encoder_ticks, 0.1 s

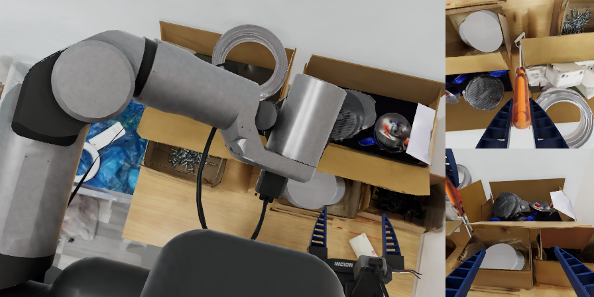R joints 53 -9 10 -120 36 -20 -51, 243 -217 145, 96 13 -26, 12 -99 -5, 102. L joints -112 25 -95 -94 -93 -68 -3, 363 -59 228, 26 2 -97, 5 100 4, 23. Camera 120 -5 1146, 19 4 -98, 23 -97 0
2655,1943,2156,688,2452,1825,1469,102,769,2328,968,974,991,1276,2010,23

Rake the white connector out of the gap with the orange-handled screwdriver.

2655,1943,2156,688,2452,1825,1469,102,776,2323,962,978,984,1280,2009,0
